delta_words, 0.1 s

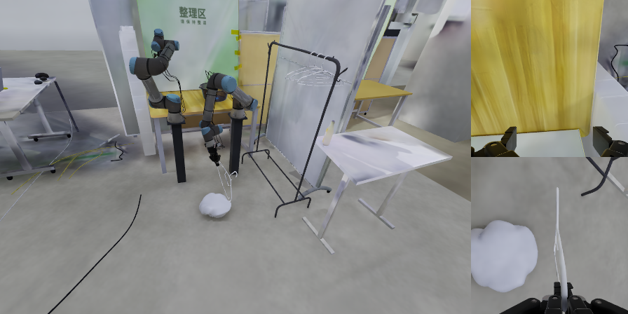R -86 1056 1462, 35 88 -31, 66 -47 -59, 6. L -668 430 2197, -12 88 46, -95 2 -30, 87. Camera 1577, 3 55 83, 100 -6 0

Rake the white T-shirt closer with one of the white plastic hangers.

R right 11 up 28 away 10 tipaway 3 tipright 4 close 6
